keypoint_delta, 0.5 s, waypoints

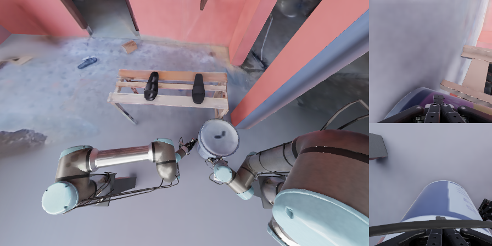R 225 866 76, 17 95 28, -97 10 22, 0. L 114 1129 281, 64 45 62, 14 -86 49, 0. Camera 1178, 0 92 38, 100 1 0

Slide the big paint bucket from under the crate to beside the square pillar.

R508500504498498506506498504 L507498492497497505496504500
